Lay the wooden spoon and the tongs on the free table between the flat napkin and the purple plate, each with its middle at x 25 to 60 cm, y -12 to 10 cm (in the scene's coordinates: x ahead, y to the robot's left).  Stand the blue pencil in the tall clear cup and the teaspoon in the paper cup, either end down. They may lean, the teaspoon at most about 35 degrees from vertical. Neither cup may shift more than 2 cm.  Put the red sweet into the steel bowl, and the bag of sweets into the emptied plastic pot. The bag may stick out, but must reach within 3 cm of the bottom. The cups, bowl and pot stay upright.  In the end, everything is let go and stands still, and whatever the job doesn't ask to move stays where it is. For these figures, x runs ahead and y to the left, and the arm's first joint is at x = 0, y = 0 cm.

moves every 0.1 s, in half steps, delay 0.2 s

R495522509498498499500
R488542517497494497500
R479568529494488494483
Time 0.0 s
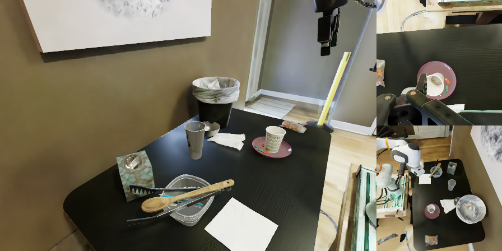C529 R601526397527596499434518427088e650462301

R474584537491482490483
R474590542489480490486
R475592546487478489483
R475590546487478489487
R477588547490476488490
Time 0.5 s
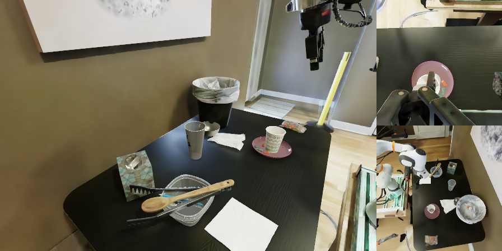C529 R597538402531595496440517422069e645460308

R483562536493482491500
R483562536493482491487
R479562539490480492487
R477570547491478490490
R481554540492484493500
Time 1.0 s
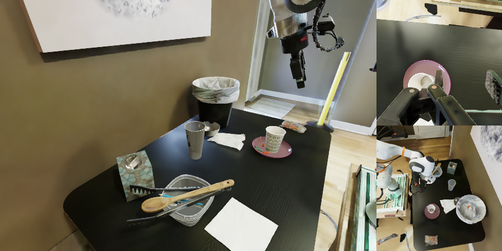C529 R593553407538592493450515415050e636457320

R481558542493484491490
R477562545491482490490
R474570550491478490492
R478554543492484493500
R477560545492484493500
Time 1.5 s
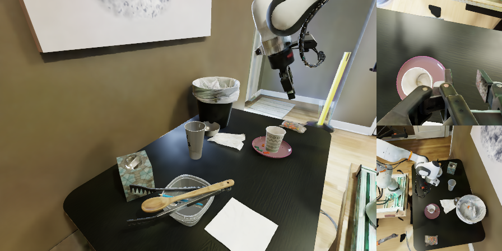C529 R589565412543590492459512410034e627457330

R477564547494484494500
R473572552494484494500
R479556541496488494500
R478560543494488494500
R475564546494486494500
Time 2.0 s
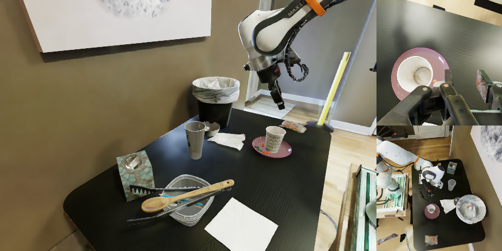C529 R585578418547588492467509406034e617460341

R471572551494484494500
R478556543496486494500
R476562542494486492500
R475566546494486492500
R469574551492484493500
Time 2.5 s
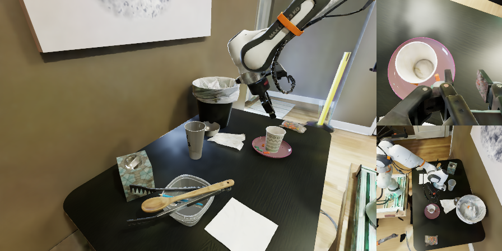C529 R581590424551586491474506404034e607465351

R476558542494488494500
R477566541494486494500
R476570542494486494500
R476578542494484494500
R483582536496488494500
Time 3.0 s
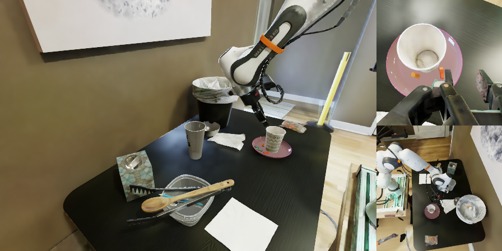C529 R578602429555583491480503402034e598472360

R490578528497490497500
R497568520499494497500
R500554517
R500538517
R503528516
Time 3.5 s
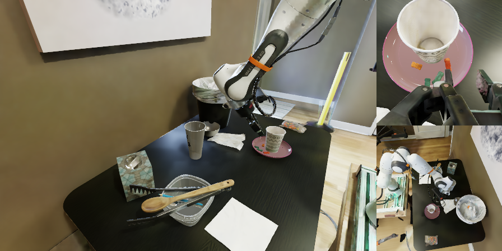C529 R576616432558581492485500401034e591481367

R503524516
R505522515
R506522513
R506522513
R506520513
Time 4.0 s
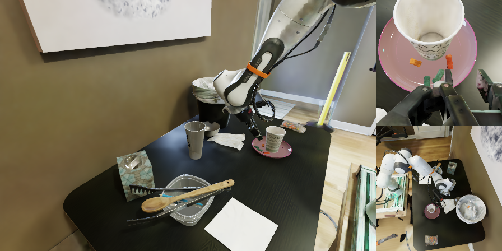C529 R576621433558581492486500401034e590484369

R506516513
R504510512
R502506511
R502504511
R502502511
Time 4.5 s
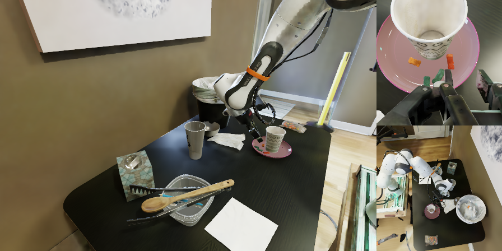C529 R577624433558581491486499401034e589485370

R503502510
R502502507
hold
hold
hold
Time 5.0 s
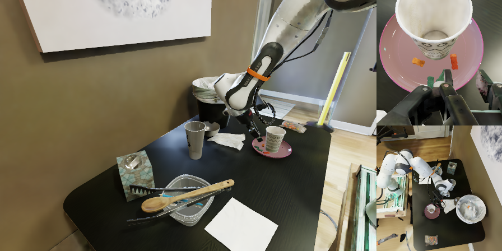C529 R577624434558581493486501401034e589486371

hold
hold
R510514497500498500489
R519528494500498500489
R531544492500498500493
R538552488
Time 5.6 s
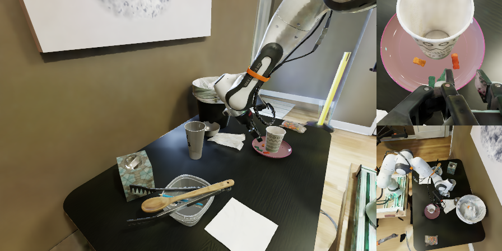C529 R577625435558581493486501401027e589486371

R534540489
R530536487
R526530488
R523526489
R521524488
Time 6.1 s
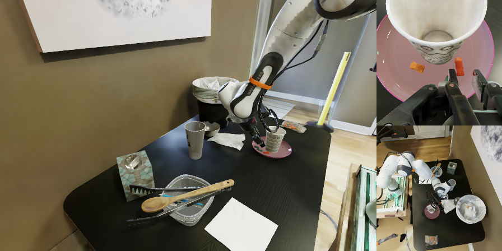C529 R582634434558581493487501401024e588489374

R519520490
R514518490
R512516491
R512516491
R512516491
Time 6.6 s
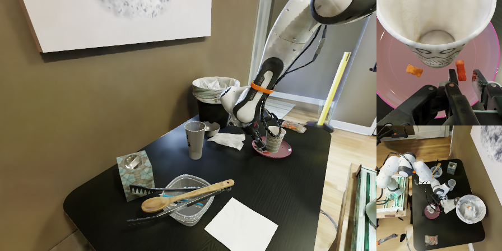C529 R585638434558581494487501401024e588491375

R511512493
R511508493
R508502494
R506500494
R506498496
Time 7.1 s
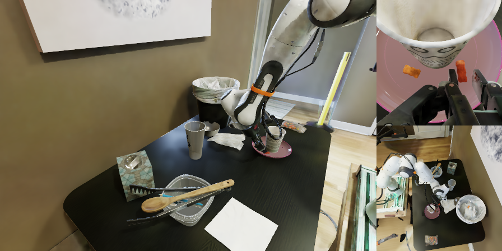C529 R585641433558581494487501401024e587493376

R506498496
R506498494
R506498494
R504496495
R501496496
R501494498
R499494497
R498494499
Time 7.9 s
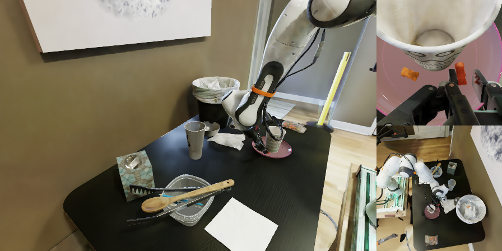C529 R586642433558581493487501401024e587493376

R500494500
R500496500
hold
hold
hold
hold
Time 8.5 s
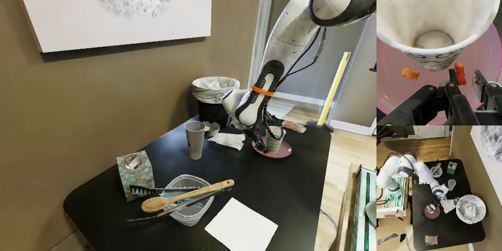C529 R586641433558581494487501401024e587492376

R503504499
R504508499
R507512498
R508514501
R508516501
R508516503
R506516502
R503516503
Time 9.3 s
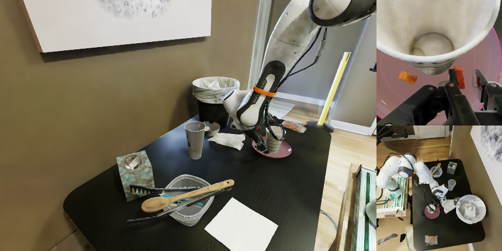C529 R587641432558581493487501401024e588492376

R503516503
R501514504
R501514504
R501514504
R501512504
R501512504
R500508506
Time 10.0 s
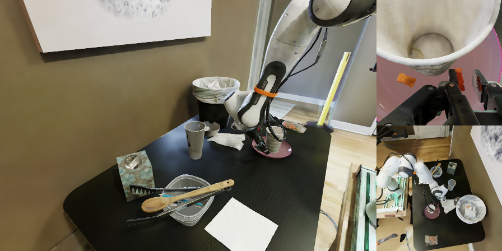C529 R588642432558581493487501401024e588492376

R498506506
R495502507
R495500507
R496500505
hold
